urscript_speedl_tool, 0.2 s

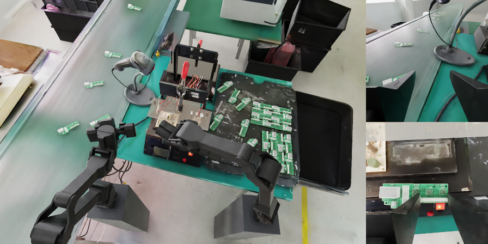R 39 836 377, 12 91 40, 96 1 -30, 36. L -279 822 467, -13 35 93, 99 0 14, 50. Camera 942, 2 87 50, 100 -2 0

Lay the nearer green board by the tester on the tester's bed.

speedl(in_tool([0.005, -0.002, 0.017, 0.00, 0.00, 0.00]), a=5) # right
rq_move(170) # right
speedl(in_tool([0.000, 0.000, 0.000, 0.00, 0.00, 0.00]), a=5) # left
rq_move(106) # left
